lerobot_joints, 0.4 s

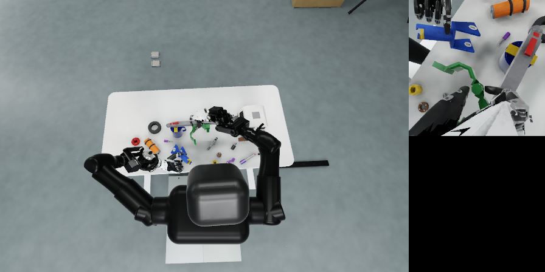R joints 98 -5 -13 59 -48 24 -5, 438 72 169, -35 37 -86, 82 57 -9, 23, tips -17 121 198, -18 163 214, -29 117 165, -49 121 160, -70 124 156. L joints -92 51 46 -110 -92 6 18, 289 135 88, 67 -66 -34, -51 -7 -86, 32, tips 19 103 206, 21 166 209, 30 114 157, 51 119 153, 72 125 149. Camera 2 26 1207, 35 -1 -94, 0 -100 1
{"right_j1.pos": 97.8, "right_j2.pos": -4.9, "right_j3.pos": -13.2, "right_j4.pos": 59.2, "right_j5.pos": -47.6, "right_j6.pos": 23.7, "right_j7.pos": -5.2, "right_grip.pos": 24, "right_thumb_x.pos": -17.1, "right_thumb_y.pos": 121.0, "right_thumb_z.pos": 198.2, "right_index_x.pos": -17.6, "right_index_y.pos": 162.6, "right_index_z.pos": 214.3, "right_middle_x.pos": -28.7, "right_middle_y.pos": 117.2, "right_middle_z.pos": 164.8, "right_ring_x.pos": -49.4, "right_ring_y.pos": 121.1, "right_ring_z.pos": 159.9, "right_little_x.pos": -69.8, "right_little_y.pos": 124.1, "right_little_z.pos": 155.5, "left_j1.pos": -91.9, "left_j2.pos": 51.2, "left_j3.pos": 46.3, "left_j4.pos": -110.4, "left_j5.pos": -92.0, "left_j6.pos": 6.0, "left_j7.pos": 17.9, "left_grip.pos": 31, "left_thumb_x.pos": 19.3, "left_thumb_y.pos": 103.3, "left_thumb_z.pos": 206.4, "left_index_x.pos": 21.1, "left_index_y.pos": 165.8, "left_index_z.pos": 209.2, "left_middle_x.pos": 30.1, "left_middle_y.pos": 114.3, "left_middle_z.pos": 157.5, "left_ring_x.pos": 51.0, "left_ring_y.pos": 119.3, "left_ring_z.pos": 153.0, "left_little_x.pos": 71.7, "left_little_y.pos": 124.6, "left_little_z.pos": 148.8}

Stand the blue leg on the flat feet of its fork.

{"right_j1.pos": 97.8, "right_j2.pos": -4.9, "right_j3.pos": -13.2, "right_j4.pos": 59.2, "right_j5.pos": -47.6, "right_j6.pos": 23.7, "right_j7.pos": -5.2, "right_grip.pos": 29, "right_thumb_x.pos": -17.1, "right_thumb_y.pos": 121.0, "right_thumb_z.pos": 198.2, "right_index_x.pos": -17.7, "right_index_y.pos": 162.4, "right_index_z.pos": 214.3, "right_middle_x.pos": -28.7, "right_middle_y.pos": 117.2, "right_middle_z.pos": 164.8, "right_ring_x.pos": -49.4, "right_ring_y.pos": 121.1, "right_ring_z.pos": 159.9, "right_little_x.pos": -69.8, "right_little_y.pos": 124.1, "right_little_z.pos": 155.5, "left_j1.pos": -83.8, "left_j2.pos": 53.7, "left_j3.pos": 43.9, "left_j4.pos": -108.9, "left_j5.pos": -100.8, "left_j6.pos": -2.1, "left_j7.pos": 23.4, "left_grip.pos": 0, "left_thumb_x.pos": 19.3, "left_thumb_y.pos": 103.0, "left_thumb_z.pos": 206.4, "left_index_x.pos": 21.1, "left_index_y.pos": 165.9, "left_index_z.pos": 209.2, "left_middle_x.pos": 30.1, "left_middle_y.pos": 114.3, "left_middle_z.pos": 157.4, "left_ring_x.pos": 51.0, "left_ring_y.pos": 119.3, "left_ring_z.pos": 153.0, "left_little_x.pos": 71.7, "left_little_y.pos": 124.6, "left_little_z.pos": 148.8}
